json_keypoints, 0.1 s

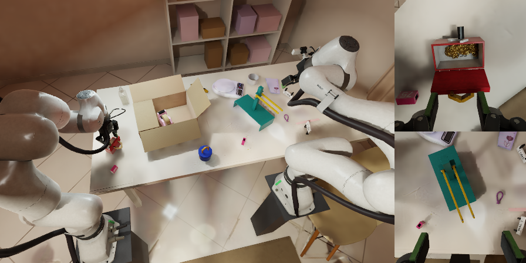R 346 -529 392, 45 1 -89, 3 -100 0, 85. L 428 388 116, -1 0 -100, 77 -63 0, 48. Camera -306 84 1084, 57 -13 -81, -23 -97 0
{"right": {"points": [292.8, -530.6, 499.2, 345.1, -476.3, 392.0, 347.7, -581.4, 391.6]}, "left": {"points": [428.9, 388.5, 236.0, 454.6, 366.5, 115.9, 401.8, 409.7, 116.1]}}

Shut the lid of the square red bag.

{"right": {"points": [292.8, -530.6, 499.1, 345.1, -476.3, 392.0, 347.7, -581.5, 391.6]}, "left": {"points": [432.4, 387.4, 233.9, 459.1, 366.2, 113.9, 406.0, 409.1, 113.9]}}
